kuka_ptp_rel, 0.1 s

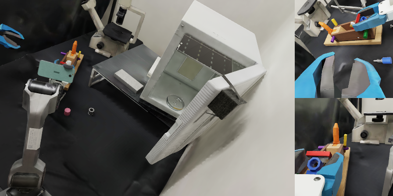R joints 39 121 -54 3 -61 137, 502 94 112, 85 53 -4, 53 -85 -3, 62. L joints 35 65 -55 -57 62 -112, 365 252 200, 78 -40 -47, -61 -63 -48, 30. Camera -174 -509 867, 74 13 -66, 47 -80 37

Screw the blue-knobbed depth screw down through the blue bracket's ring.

R: PTP_REL {A1 0.08, A2 -1.67, A3 1.22, A4 0.11, A5 0.50, A6 -0.09}
R: GRIP(62.8)
L: GRIP(29.8)
